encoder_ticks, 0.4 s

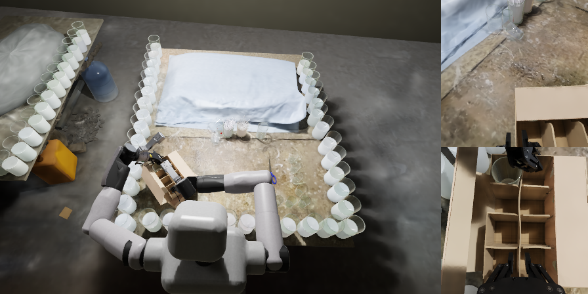R joints 80 1 -100 -91 129 27 -61, 375 186 129, 37 31 -88, 64 -77 0, 18. L joints -37 52 34 -81 -16 42 -58, 532 280 128, 37 -44 -82, -77 -64 -1, 17. Camera -105 -32 1320, 52 -1 -85, 3 -100 2
2956,2058,910,1014,3520,2350,1360,18,1625,2638,2433,1132,1870,2530,1388,17

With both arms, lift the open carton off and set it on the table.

2939,2058,920,1015,3503,2358,1352,0,1626,2634,2435,1134,1871,2529,1391,0
